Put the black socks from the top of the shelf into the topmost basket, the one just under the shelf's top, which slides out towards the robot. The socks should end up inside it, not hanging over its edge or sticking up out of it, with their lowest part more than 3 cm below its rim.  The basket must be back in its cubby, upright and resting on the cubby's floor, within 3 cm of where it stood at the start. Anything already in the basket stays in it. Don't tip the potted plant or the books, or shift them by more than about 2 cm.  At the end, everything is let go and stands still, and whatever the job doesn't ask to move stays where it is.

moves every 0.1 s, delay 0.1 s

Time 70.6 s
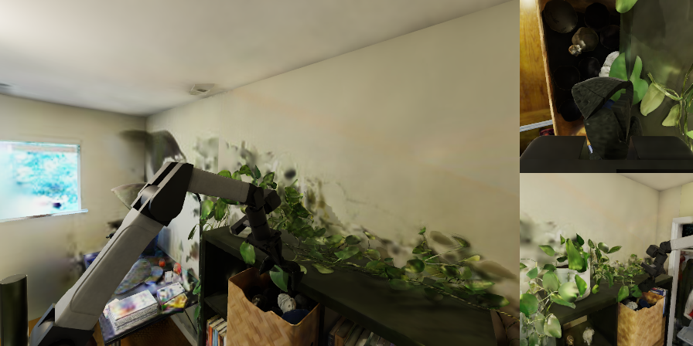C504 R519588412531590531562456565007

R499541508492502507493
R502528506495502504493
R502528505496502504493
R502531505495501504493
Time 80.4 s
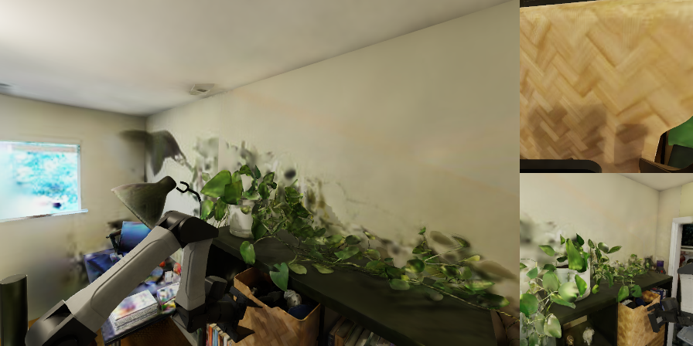C504 R506637416569540560527409530074

R509503526504494501500
R510503527504494501500
R510503527504494501500
R510503527504495501500
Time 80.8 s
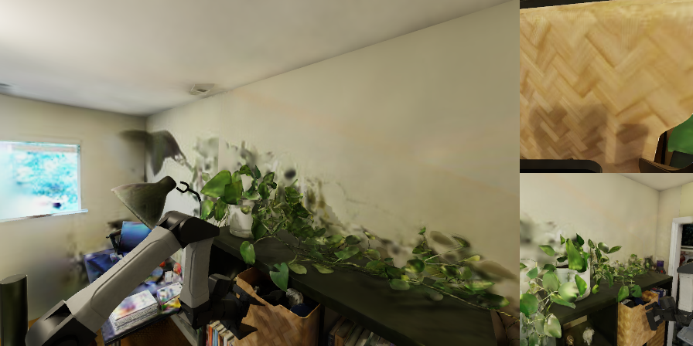C504 R509637418568540561527409530074

R509504526503495500500
R509504526503495500500
R509504525503495500500
R509505525503495500500
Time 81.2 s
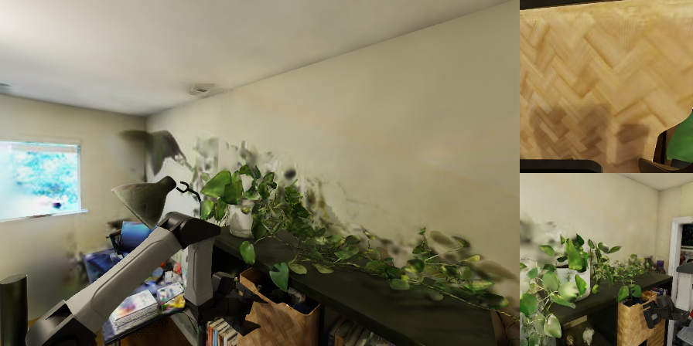C504 R511636421568540561527409530073

R510505525503495500500
R510505524503495500500
R509505524503495501500
R509505523502495501500
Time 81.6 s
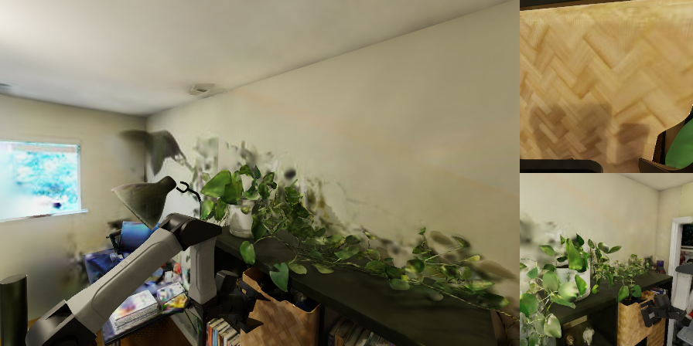C504 R514636424569540561527408529073

R509506523502495501500
R509506524503495500500
R509506523503495500500
R510506523502495500500
